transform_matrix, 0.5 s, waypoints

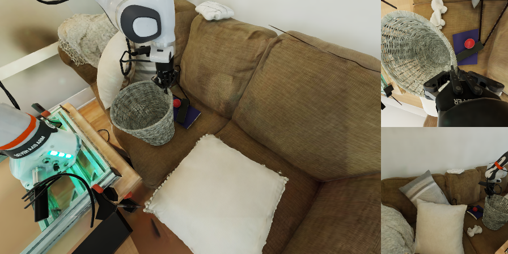R 465 -105 261, -25 2 -97, 96 -13 -25, 10. Camera 222 -531 719, 31 39 -87, 65 -75 -10
matrix: 0.133 0.959 -0.249 0.465 0.991 -0.131 0.022 -0.105 -0.012 -0.249 -0.968 0.261; gripper: 0.010

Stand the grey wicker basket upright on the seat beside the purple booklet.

matrix: 0.174 0.957 -0.232 0.477 0.985 -0.169 0.041 -0.102 0.000 -0.235 -0.972 0.253; gripper: 0.000
